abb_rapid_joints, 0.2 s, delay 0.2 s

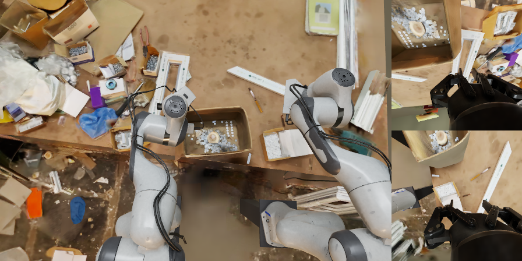R joints 11 -12 -8 -127 1 114 101, 485 -274 314, 0 5 -100, 99 -15 -1, 87. L joints 17 -22 -27 -145 0 141 -11, 486 255 288, 29 14 -95, -3 99 13, 36. Camera 174 135 1285, 20 1 -98, 4 -100 0
T_ROB_R: MoveAbsJ [11.2,-12.3,-7.6,-127.2,0.8,114.3,100.9], vmax, fine, tool0;
T_ROB_R: g_MoveTo 86.9;
T_ROB_L: MoveAbsJ [17.2,-22.5,-27.2,-144.6,-0.3,140.6,-11.1], vmax, fine, tool0;
T_ROB_L: g_MoveTo 36.3;

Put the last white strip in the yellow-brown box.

T_ROB_R: MoveAbsJ [9.3,-7.8,-9.7,-122.8,-1.6,114.1,98.0], vmax, fine, tool0;
T_ROB_R: g_MoveTo 87.5;
T_ROB_L: MoveAbsJ [13.1,-26.9,-28.0,-147.1,-4.7,137.8,-13.1], vmax, fine, tool0;
T_ROB_L: g_MoveTo 36.7;
